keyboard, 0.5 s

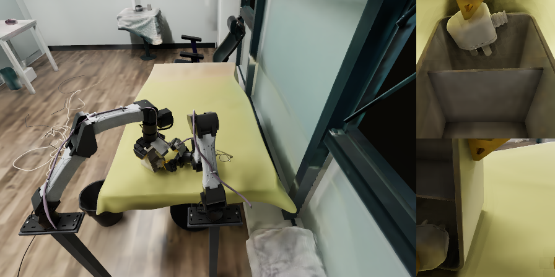R -191 784 752, -91 25 33, 34 -1 94, 93. L -270 724 729, -18 98 9, -52 -2 -85, 86. Camera 815, 0 66 75, 100 0 0

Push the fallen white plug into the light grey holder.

L> d1 x26
